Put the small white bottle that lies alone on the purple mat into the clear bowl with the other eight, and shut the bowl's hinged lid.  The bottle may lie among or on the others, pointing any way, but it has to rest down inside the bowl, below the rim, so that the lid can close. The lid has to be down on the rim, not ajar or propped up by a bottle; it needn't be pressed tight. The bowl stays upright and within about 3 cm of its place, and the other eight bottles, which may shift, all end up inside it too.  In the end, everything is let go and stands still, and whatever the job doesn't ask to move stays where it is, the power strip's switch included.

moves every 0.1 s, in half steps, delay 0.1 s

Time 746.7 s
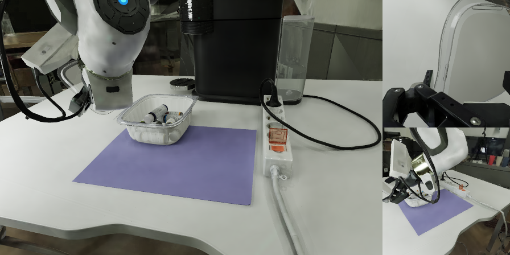C527 R440550398454556569553454572089e474416297

R556478481475534539500
R559478473473532537500
R562478468472532539500
R563480454476528534500
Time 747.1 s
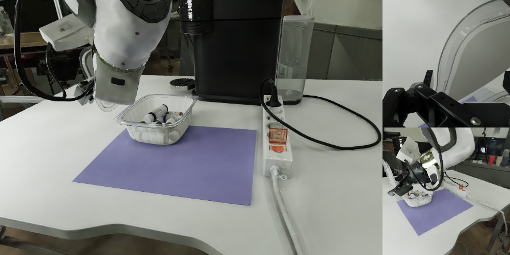C527 R447547396455556570571475566089e477414292

R563480442481526530500
R561482428484522526500
R557480423490518525500
R556492425493514520500
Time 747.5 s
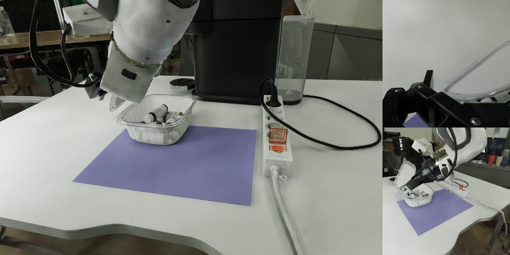C527 R458546389456558569581492558089e478411286

R557502430497510515500
R556520442500506510500
R555532451501502508500
R548540463504502508500
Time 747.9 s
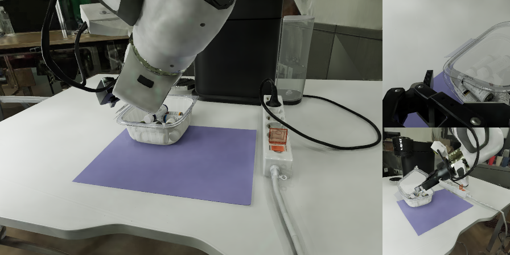C527 R467548378457559568584498555089e479409281

R540546472504502508500
R530550479507502507500
R526552484507500507500
R528542478510500507500
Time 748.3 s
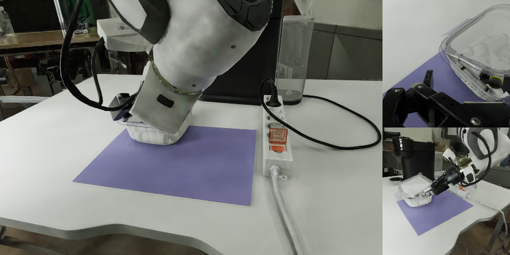C527 R473553372457560567584501554089e482411280

R534530473511500505500
R544512463512500504500
R547498458510500503500
R536492464510500503500
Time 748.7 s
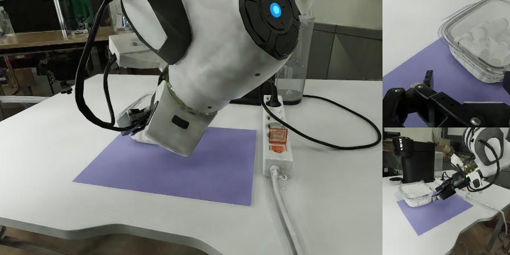C527 R478557366456559568584501554089e486413279

R543468457508500503500
R553444447508498503500
R543448457506500502500
R528458471
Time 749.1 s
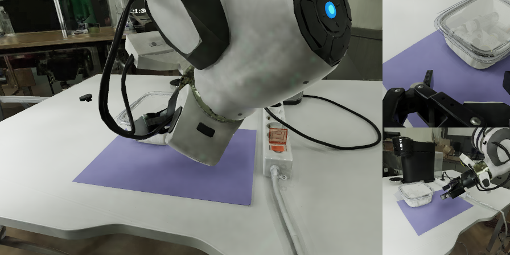C527 R486554359456558568584500554089e486411274

R506474485
R493486493
R491490496504498505500
R497494498
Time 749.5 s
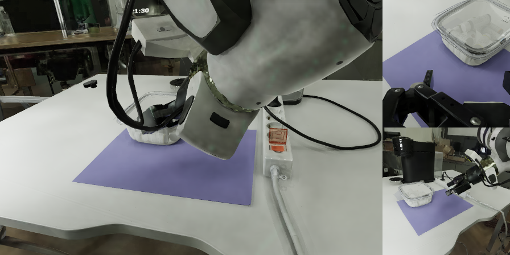C527 R487551358456558569584500554089e483408272

R501496498
R506498499
R506498499
R504500501
